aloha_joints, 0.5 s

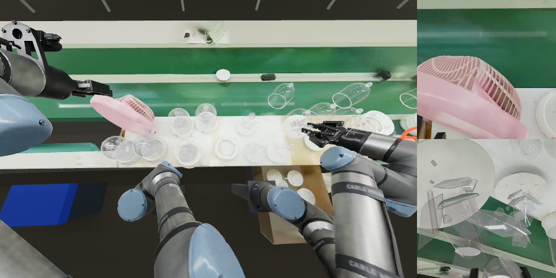R joints -123 -58 -140 -49 135 117, 294 -425 281, 61 46 -65, -62 78 -4, 36. L joints -44 -53 -111 -85 71 42, 370 373 418, 46 1 -89, 1 -100 -1, 88. Camera 87 7 766, 32 -1 -95, -2 -100 1
[-0.761, -0.926, -1.943, -1.491, 1.240, 0.737, 1.00, -2.139, -1.011, -2.440, -0.861, 2.364, 2.045, 0.41]

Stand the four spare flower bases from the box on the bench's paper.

[-0.761, -0.926, -1.943, -1.491, 1.240, 0.737, 1.00, -1.919, -1.461, -2.406, -0.535, 2.293, 2.653, 0.00]
